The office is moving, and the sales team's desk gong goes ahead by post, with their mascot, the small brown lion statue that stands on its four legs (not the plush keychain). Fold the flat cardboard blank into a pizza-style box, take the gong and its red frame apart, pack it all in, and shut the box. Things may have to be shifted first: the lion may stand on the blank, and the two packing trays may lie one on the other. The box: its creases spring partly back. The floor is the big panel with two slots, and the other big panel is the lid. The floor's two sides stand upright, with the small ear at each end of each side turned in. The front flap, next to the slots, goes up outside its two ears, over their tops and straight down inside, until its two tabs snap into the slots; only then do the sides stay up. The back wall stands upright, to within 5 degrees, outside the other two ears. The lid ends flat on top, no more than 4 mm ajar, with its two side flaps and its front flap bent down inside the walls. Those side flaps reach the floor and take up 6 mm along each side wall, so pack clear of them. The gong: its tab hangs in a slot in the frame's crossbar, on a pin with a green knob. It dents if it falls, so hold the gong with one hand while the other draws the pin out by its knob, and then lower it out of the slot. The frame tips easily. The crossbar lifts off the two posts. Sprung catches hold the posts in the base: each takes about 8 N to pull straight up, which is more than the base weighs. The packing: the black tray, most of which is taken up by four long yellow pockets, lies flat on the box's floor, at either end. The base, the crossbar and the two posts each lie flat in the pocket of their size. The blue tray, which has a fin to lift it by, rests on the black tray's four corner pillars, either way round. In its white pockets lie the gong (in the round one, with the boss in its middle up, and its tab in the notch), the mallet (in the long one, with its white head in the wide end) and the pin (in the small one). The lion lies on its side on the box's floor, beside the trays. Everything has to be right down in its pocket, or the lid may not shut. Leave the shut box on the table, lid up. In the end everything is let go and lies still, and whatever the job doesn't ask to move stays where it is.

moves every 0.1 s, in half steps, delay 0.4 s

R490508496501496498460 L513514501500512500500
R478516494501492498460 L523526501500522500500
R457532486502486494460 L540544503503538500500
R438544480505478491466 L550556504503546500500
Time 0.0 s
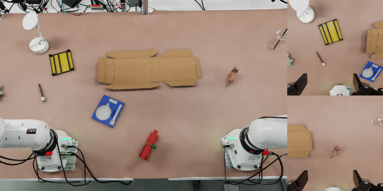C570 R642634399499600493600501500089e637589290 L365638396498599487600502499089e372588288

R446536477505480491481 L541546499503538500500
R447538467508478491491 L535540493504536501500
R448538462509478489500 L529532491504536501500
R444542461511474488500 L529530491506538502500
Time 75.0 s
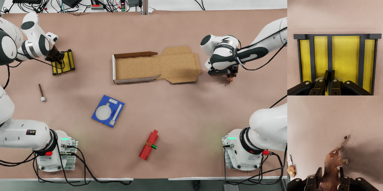C570 R643752375567569472437572527039e651616333 L354757407501600499596500530009e371607327

R512458486 L568448486502504501491
R513460485 L549450490
R513458485495500496490 L553448491
R516458485495500496490 L559446490503502500491
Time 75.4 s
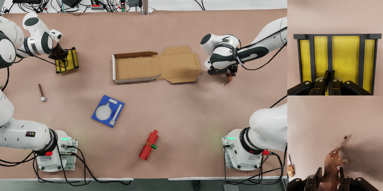C570 R642751376566570473436571527039e651616332 L364751406500600499596500528009e374604323

R517458483497500495490 L570444490
R517460480497502495490 L555448492
R516462479497502495490 L560446492503502500491
R517462478495500493490 L560446492
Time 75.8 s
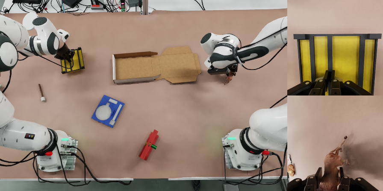C570 R641750376566570473435571527039e650615332 L375749405500600499597500526009e378602320

R517460478495500493490 L570444492503502500491
R517462478495500493490 L553448494
R518462476495500493490 L556446493503502500491
R518460476495500493490 L558446495502502501491
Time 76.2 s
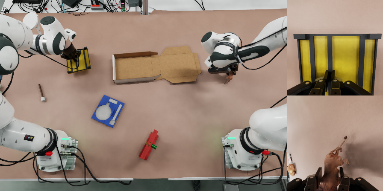C570 R641749377566571473435571528039e650614331 L386747404500600499597500525009e381601318

R518460476495502493490 L568444495502504501491
R520462475495502493490 L552446501
R520462475495500493490 L558446503
R520464475495500493490 L561448506503502500491
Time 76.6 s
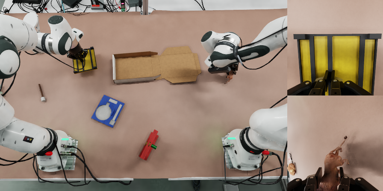C570 R641748377565571473435571527039e650613330 L397744402501600499597500523009e383600316

R520464475495500493490 L571448507
R520466475495500493490 L553452509
R518468479497500492490 L559456509503502503491
R516472482497500492490 L563460510
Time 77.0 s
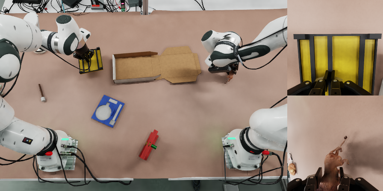C570 R641747377565571473435571528039e650613330 L407742400501600499598500521009e385599314

R513476482495500493490 L574464509503502503491
R510480485497500495490 L558468513
R508484491 L562472514502502501491
R507492495 L564476518502502501491
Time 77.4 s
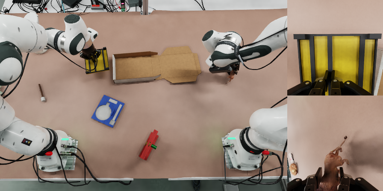C570 R642745376566570473435571527039e650611329 L419740398501600499598499519009e388599313

R503496500 L575480521503504503491
L560480523
L567480521
R499504502 L569480521502502501491
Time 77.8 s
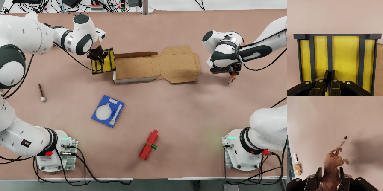C570 R643743374567568472437573526039e649610327 L431738396501600499599499517009e391599312

R499504502 L579478522
R499504502 L561478524
R499504502 L567478524503502503491
R499504502 L570480524
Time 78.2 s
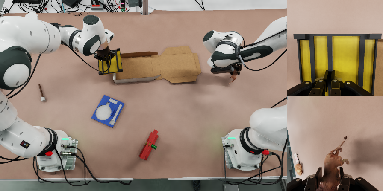C570 R644742374568568472437573526039e649610327 L442738395501600499599500515009e394601313

R499504502 L581478523503502503491
R499504502 L564478524
R499504502 L568480525503502500491
R499504502 L573482526
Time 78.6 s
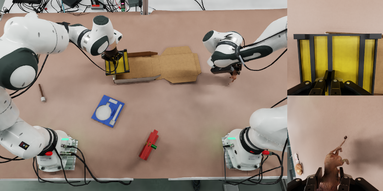C570 R644742374568568472437573526039e649610327 L453739394500600499599500513009e398603315

R499504502 L581484526503502500491
R499504502 L564482527
R499504502 L564488527
R499504502 L556492527503500503491
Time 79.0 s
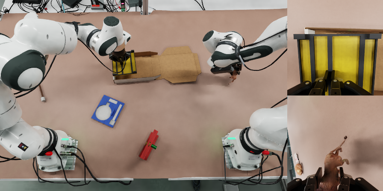C570 R644742374568568472437573526039e649610327 L465739392500600499599500511009e403606316

R499504502 L552494529
R499504502 L549492529
R499504502 L542490528503500500491
R499504502 L533486529
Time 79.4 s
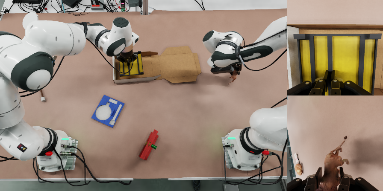C570 R644742374568568472437573526039e649610327 L475740391501600499600499509009e407610318

R499504502 L526484531e513516506
R499504502 L521480531e512512505
R499502502 L518478531
L517478529
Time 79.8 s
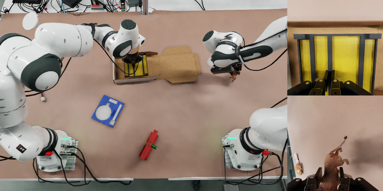C570 R644742374568568472437573526039e649610327 L483743391500600498600500508009e411613319

L517480529503498500491
L512478529
L506478529
L502476531
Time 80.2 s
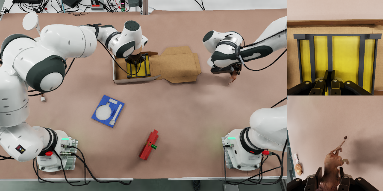C570 R644742373568568472437573526039e649610327 L486744391500600499600500507009e413616320

L498474533
L496472531
L496472531
L498476527
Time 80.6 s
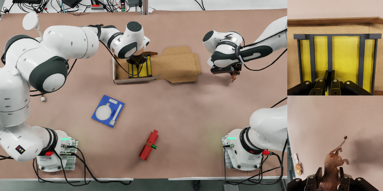C570 R644742374568568472437573526039e649610327 L489745390500600499600500506009e414617320

L498482517
L498492506
hold
L497502497
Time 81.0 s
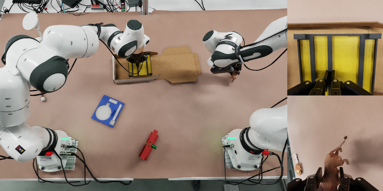C570 R644743374567568472437573526039e650610327 L488743393500600500600500507009e414617320

L497502497
L498502496
L498502496
L498502496
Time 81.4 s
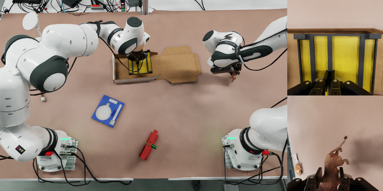C570 R644743374567568472437573526039e650610327 L488741395500600500600500508009e414617320

L500502494
L501500496
L500500497
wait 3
L499512502
L499528502
L497544503
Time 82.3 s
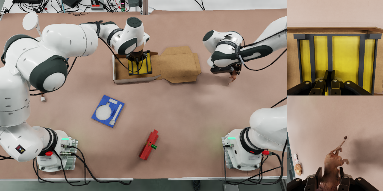C570 R644743374567568472437573526039e650610327 L488742394500600500600500508009e414617320

L499556504
L500560506
L503556508
L503542508
L505532510
L506524511
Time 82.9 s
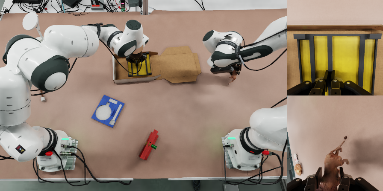C570 R644743374567568472437573526039e650610327 L487746393500600499600500508009e415618321

L508522512
L509522514
L509520514
L512522513
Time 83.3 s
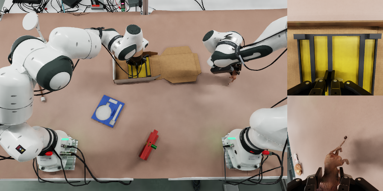C570 R644743374567568472437573526039e650610327 L487753393500600499600500508009e416621323

L512524513
L514522515
L512516513
L512512513
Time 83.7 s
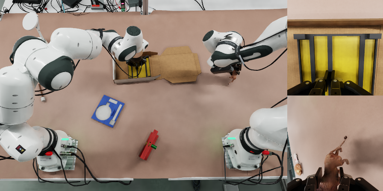C570 R644743374567568472437573526039e650610327 L487755393500600499600500508009e416622324

L512508513
L512506513
L512506513
L511506512
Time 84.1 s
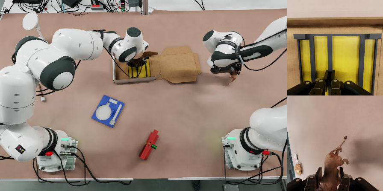C570 R644743374567568472437573526039e650610327 L487757393500600499600500508009e417624324

L509506508
L505504504
hold
hold
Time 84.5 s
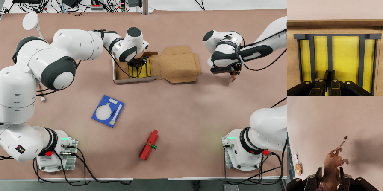C570 R644743374567568472437573526039e650610327 L488757394500600499600500508009e417624324

L496498502
L494498500
L494498500
L496498499
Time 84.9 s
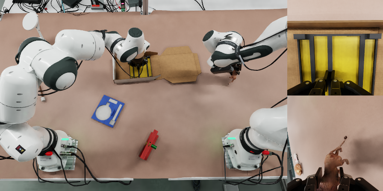C570 R644743374567568472437573526039e650610327 L489758394501600500600499508009e418626325

L497498497
L497498497
L497498497
L497498497
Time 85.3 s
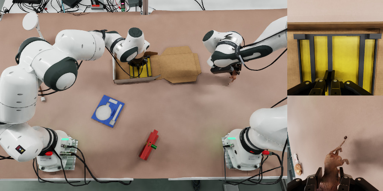C570 R644743374567568472437573526039e650610327 L489758395500600500600500508009e418626325

R482498503502500504490 L497498497499500502514
R465496504502498507490 L497498497499500502512
R435494507505496512490 L497498497499500502512
R410490509507494517490 L497498497
R408486508508494518490 L498498496
R406482508507494519490 L498488496
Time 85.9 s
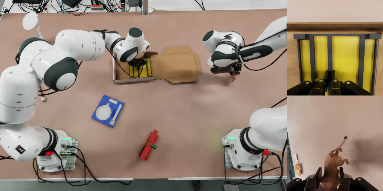C570 R643743374567568472437573526039e649610327 L489758395500600500600500508013e418626325

R407480509508494521490 L497480495
R406478511508494521490 L497472495
R430478508508496515490 L497474495
R430474508507496514490 L497470495
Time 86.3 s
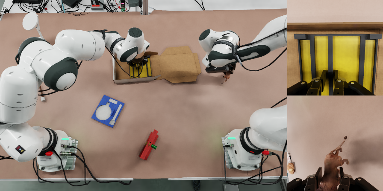C570 R632743375563574476430567525039e648609327 L489758395500600500600500508021e418625325

R425474509508494515490 L497466495
R413472511508494518490 L497462495
R431474509507494514490 L495470493
R428472509507494514490 L497468492
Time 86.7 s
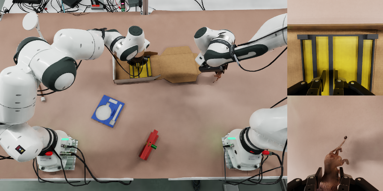C570 R619742376556581479423559525039e646609327 L489755395500600500600500508021e418624324

R423474509508494515490 L495468490
R411472510508492518490 L495464490
R430474508507494514490 L495472490
R427474508505494515490 L476470482
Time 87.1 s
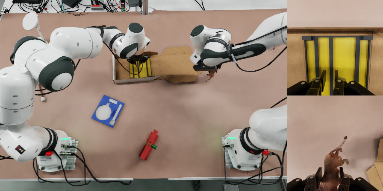C570 R607741378549585483418552525039e645608326 L489750395499600501600501508021e417622323

R423476509507494517490 L457472473498498499500
R410476512507494519490 L438468467
R430478508505494515490 L446474471
R424478508504494517490 L436470470500496497500
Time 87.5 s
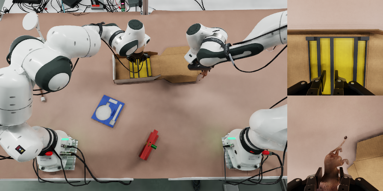C570 R595739379543589487414545523039e643608326 L489745396499600501600501508021e415619322

R418480508504494520490 L427472465498494496500
R404480509504494522490 L415472460500494494500
R422484507503496518490 L431478466500496494500
R418486505501494517490 L427482462500496494500
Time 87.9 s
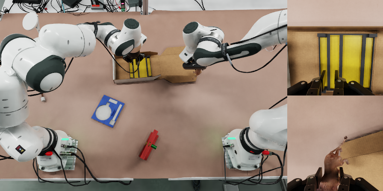C570 R584737380536593491410537522039e641608326 L482742393498600500600502509021e412614319

R410488506501494520490 L424488460500496494500
R396488507500494524490 L415494457500496494500
R414490504498496520490 L432496465500496494500
R411490505497496521490 L428496464498496493500
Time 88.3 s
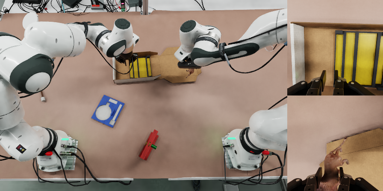C570 R574735382529596495406529520039e639608326 L472738390497600501599503512021e406607315

R407490506499496523490 L425494464498498493500
R394490508499494526490 L416494459498498493500
R413492506497496521490 L434494466499498492500
R410492506497494521490 L431492464501498493500
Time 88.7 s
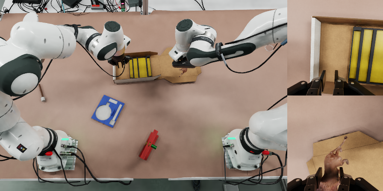C570 R562733383522598498404522517039e637609327 L461738385497600500599503516021e401602311

R406494508497494521490 L429492462501498493500
R393494510499494526490 L419494459501498493500
R413496509498496520490 L434494466501498493500
R410500512498494520490 L431494466501498493500
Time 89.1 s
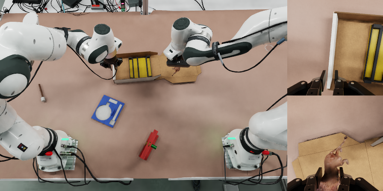C570 R551732384513599500402513514039e635611330 L449738382496600500598503518021e396598307

R407502515500494521490 L427494465501498493500
R395504520500492524490 L418496463501498493500
R413506517500494521490 L436496470501498493500
R410506517500494521490 L433496468501498493500
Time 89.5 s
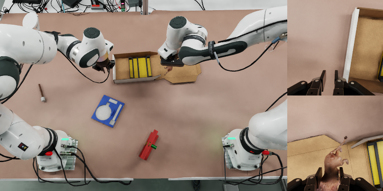C570 R539731384504600500401504512039e633614333 L438738377497600500598503521021e391595303

R406506519502492523490 L431496466501498493500
R395506523503492524490 L421496463501496493500
R415506521504494520490 L437494472501498493500
R411506520504494520490 L433494470504498493500
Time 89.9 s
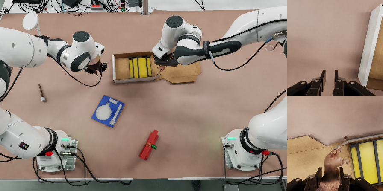C570 R527731385495600500401495509039e630618336 L427739373496600500597504523021e387592299

R404506522503492521490 L430492471504498493500
R394504524503492524490 L421494466504496493500
R412502521501494520490 L434494472502498494500
R409504522503494521490 L432492472502498494500
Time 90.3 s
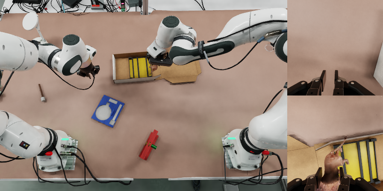C570 R515731386486599499401486506039e626623339 L416740369497600499597504526021e383590296

R405504523503492521490 L427492471505498494500
R393504526503492524490 L417494470505498494500
R411502523503494521490 L433494476505500494500
R415504521501494520490 L429492475505500497500
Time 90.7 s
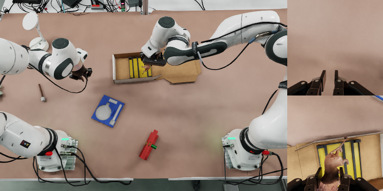C570 R503732387478597499403478503039e622628342 L405741365497600498596503529021e379589292

R421506521503494518490 L427492474505500497500
R418504524503494521490 L416492472507500498500
R433502521504496517490 L432492478507500498500
R433506521502498515490 L426492475507500498500
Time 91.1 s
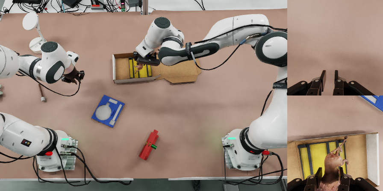C570 R492733388469595498405469500039e617634344 L395742360499600498595502532021e375588289

R435506520502498515490 L425492474505500497500
R429506520503496518490 L415492473505500497500
R440504520502498515490 L431492479507500498500
R442508518502498515490 L428492479507500498500
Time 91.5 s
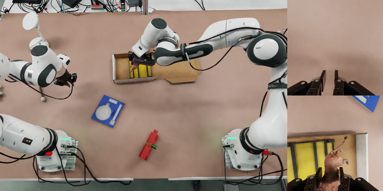C570 R483734389463593497407463497039e613640345 L384743356499600497594502535021e372587286

R443510519502498515490 L428492476507500498500
R440510520502498515490 L417494473507500498500
R449506519502498513490 L432492480507500498500
R456504517504498511490 L429492478508500497500
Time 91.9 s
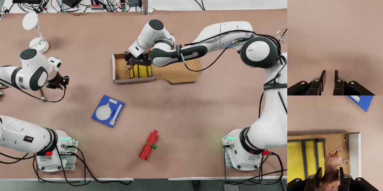C570 R476736389459591496409458496039e609645346 L373744352499600497593502537021e368587283

R460502518504500511490 L426492478508500497500
R461500517504500511490 L416494474508500499500
R467496516502500510490 L432492480508500499500
R471496515502500510490 L436492482508500499500
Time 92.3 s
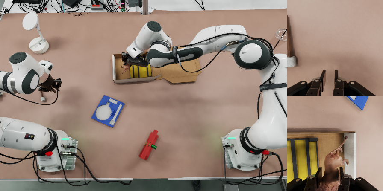C570 R471738390455589495411455495039e606650346 L362745348499600497592502540021e366587281

R473496516502500510490 L445492484507502498500
R474494514502500510490 L447492485507502498500
R475494513502500510490 L450492488507502498500
R475492510502500507490 L457492492507502501500
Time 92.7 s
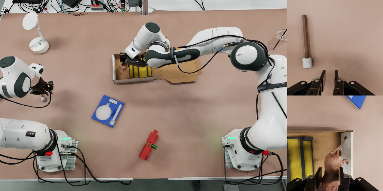C570 R468739390453588495412453494039e604653346 L351746344499600497591502542021e364587279

R478492510502500507490 L469492496507504501500
R478490510502500507490 L474492499507504501500
R479490511502502507490 L477492499507504501500
R481492510502502507490 L476494497506504500500
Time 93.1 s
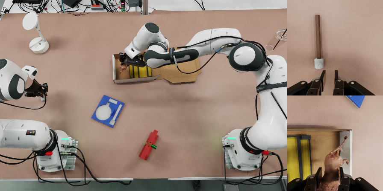C570 R466740391452588495413452493039e603654346 L343746341500600497590501544021e362587278

R481492510502502507490 L473494498506504500500
R481492510502502507490 L473494498506504500500
R479492511502502507490 L473494498507502501500
R481492513502502507490 L477494502506502502500
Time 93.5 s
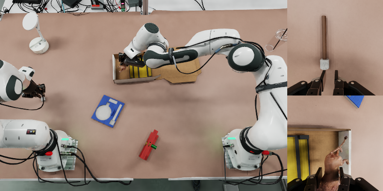C570 R465740391452587495413451493039e602655346 L340746340500600497590501544021e362587277

R482492511502500507490 L483494504506504502500
R482492511502500507490 L488494505504504501500
R484492510502500507490 L490494505504504501500
R485492508500502506490 L490494505504504501500
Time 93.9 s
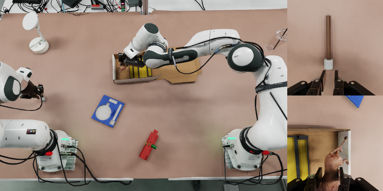C570 R465740391452587495413451493039e602655346 L338746339501600498590500545021e361587277

R489494506 L490494505504504501500
R493494502 L490494505504504501500
R497496500 L495494503
L497496503
